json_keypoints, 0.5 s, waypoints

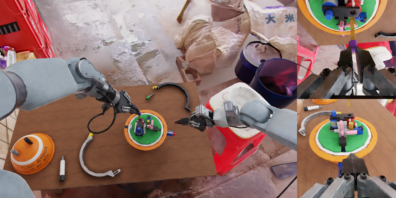R 426 -112 602, 16 86 -49, 98 -18 1, 0. L 457 47 660, -9 -61 -79, 99 -14 -1, 7. Camera 103 31 1381, 50 -4 -87, -8 -100 0
{"right": {"points": [407.0, -215.4, 660.6, 416.5, -110.6, 602.1, 436.2, -114.2, 602.3]}, "left": {"points": [467.9, 119.3, 754.7, 469.7, 44.7, 659.8, 443.3, 48.5, 660.1]}}

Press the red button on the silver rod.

{"right": {"points": [406.8, -215.2, 660.7, 416.3, -110.3, 602.2, 436.0, -114.0, 602.4]}, "left": {"points": [469.6, 113.6, 743.4, 467.2, 40.6, 647.7, 447.5, 44.0, 647.6]}}
